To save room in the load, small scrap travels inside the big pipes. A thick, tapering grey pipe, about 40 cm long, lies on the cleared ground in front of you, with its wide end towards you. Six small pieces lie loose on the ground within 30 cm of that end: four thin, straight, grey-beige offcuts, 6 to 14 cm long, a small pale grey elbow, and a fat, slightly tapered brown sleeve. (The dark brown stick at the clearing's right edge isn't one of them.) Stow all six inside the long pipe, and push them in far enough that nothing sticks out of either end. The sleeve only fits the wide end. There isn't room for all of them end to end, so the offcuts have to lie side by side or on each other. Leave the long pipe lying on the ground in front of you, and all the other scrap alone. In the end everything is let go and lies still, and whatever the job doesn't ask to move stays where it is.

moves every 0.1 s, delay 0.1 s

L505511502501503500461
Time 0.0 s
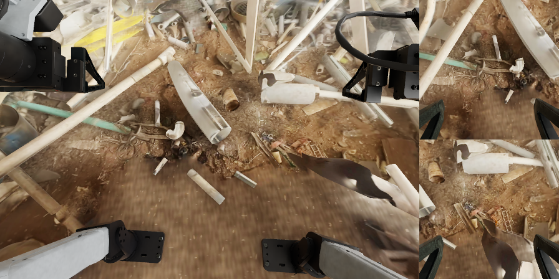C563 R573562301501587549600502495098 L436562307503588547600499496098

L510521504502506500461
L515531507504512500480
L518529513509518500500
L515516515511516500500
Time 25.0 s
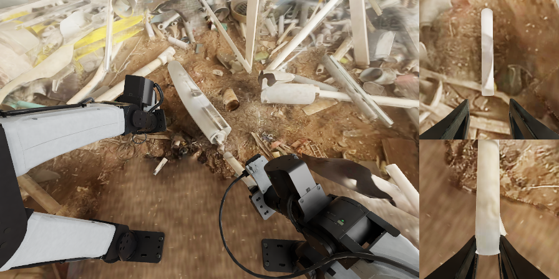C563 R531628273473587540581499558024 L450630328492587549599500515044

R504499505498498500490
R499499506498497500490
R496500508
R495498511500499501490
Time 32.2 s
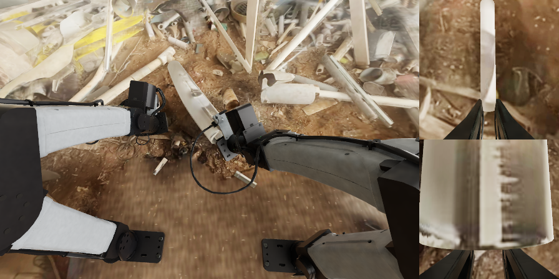C563 R511635311468583546582501557033 L451635329492588548599500515015

R535468491501492499500 L536461472502492500490
R539477497498489498500 L531467472501490500490
R540490497494487496500 L525472474501487500490
R537491499494485496500 L524473476501487501490
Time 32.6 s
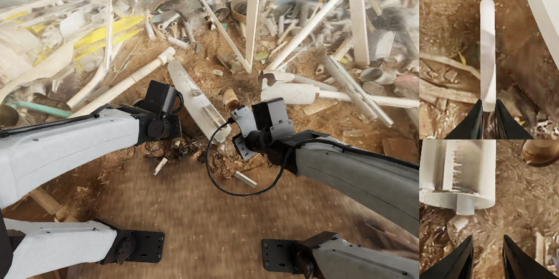C563 R524627311467582548581499558033 L464628319492588547599500516015

R533487502496484498500 L526471477503487500490
R532487503496483499500 L527470478504487500490
R532490501495483499500 L526471478504486500490
R531491500495483499500 L527473477504486500490
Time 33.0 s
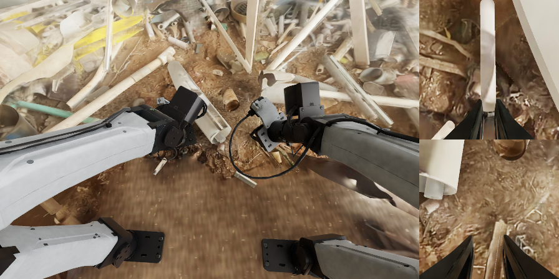C563 R538623316466583544577497564033 L475623311489589545598501522015

R530490499495483499500 L526474477504486501490
R530490499495483500500 L526478477503486501490
R530490499495483500500 L525483477502486502490
R530490498494484501500 L524485477501487503490
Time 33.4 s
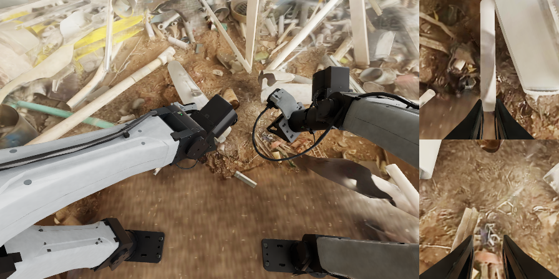C563 R551620320465585539570496572033 L488618303488588546596498528015

R525490496494485501500 L525486477501487503490
R519491494495486502500 L526485478502487503490
R515492492495487502500 L526486479503487503490
R506494489494490503500 L527486480503488503490
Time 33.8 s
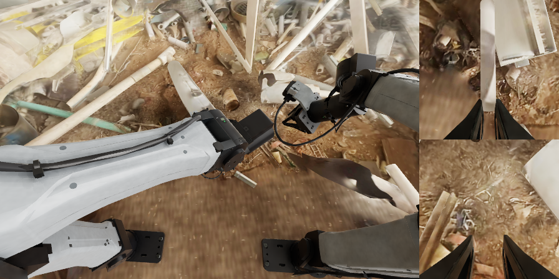C563 R562618324464587535562494578033 L500616296485589544594498535015

R499496488495493504500 L527487482503488504490
R494497487495495505500 L527487483502488504490
R493497488496496505500 L528487487502489505490
R494497490496497505500 L528487490502489505490
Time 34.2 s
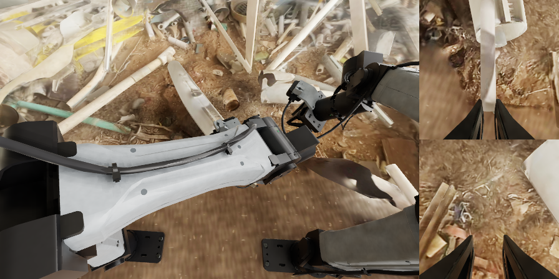C563 R564618324463587532558494581033 L515615290483589543590497543015

R494497491496498505500 L527487493502490505490
R495497492496498504500 L519500498502490506490
R497497494497499503500 L510510501502491506490
R498499496 L503517503501492507490
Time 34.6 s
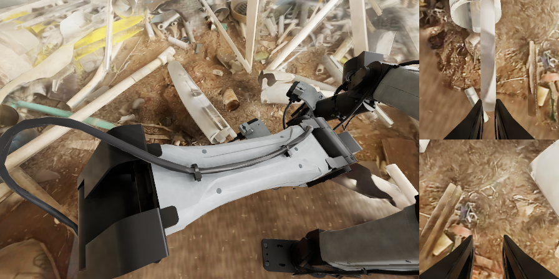C563 R563617322460587530557498582033 L528615289481589542587495550015

R499500497 L501513504501494506490
L500509503502496504490
L497505501502497503490
L496505501502497503490
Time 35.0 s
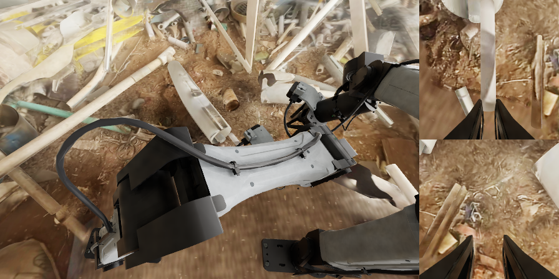C563 R562617321459587528556500583033 L530622290476588540584498554015

L495507501502498504490
L494509500501498505490
L493509500501498505490
L492508499501498504490
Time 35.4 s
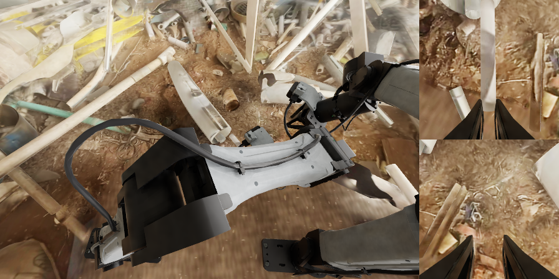C563 R562617321459587528556500583033 L531624290476588540583497555015

L492508499501498504490
L492506499501498505490
L493503500501499504490
L492501499501499505490
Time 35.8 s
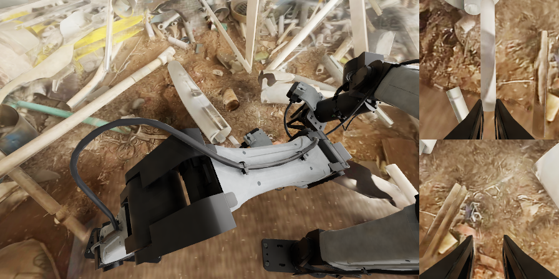C563 R562617321459587528556500583033 L531627290476588540583497556015

L492499499501499504490
L491499499501499505490
L491499499501499505490
L491499499501499505490
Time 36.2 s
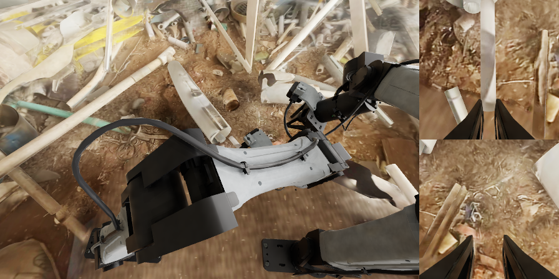C563 R562617321459587528556500583033 L531627290476588540583497556015

L492498499501500505490
L494498500501500504490
L496498501
L499498501
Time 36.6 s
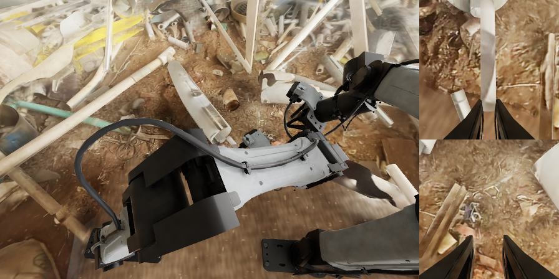C563 R562617321459587528556500583033 L529627290472587540582500557015

hold
L502499500
L502499501
L503499501
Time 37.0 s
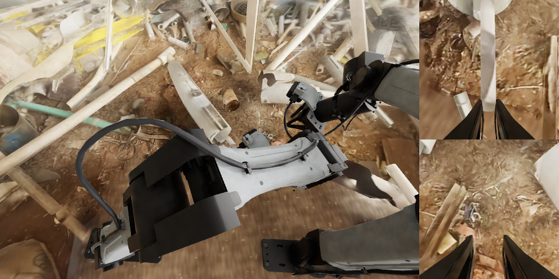C563 R562617321459587528556500583033 L528627290471587541582501557015

L503499501
L503499500
L502499500
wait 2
L494499511501500500490
L487500521502500501490
L479500531503500501490
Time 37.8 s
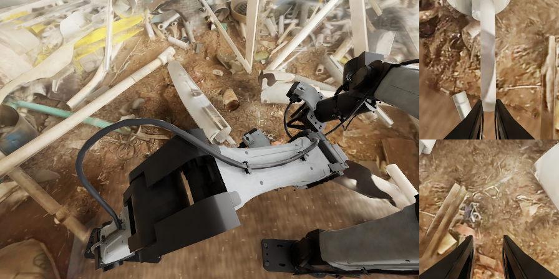C563 R562617321459587528556500583033 L529627291471587541582500557015

L472500539504501502490
L477496532504502501490
L483490530505503499490
L487487527506503498490
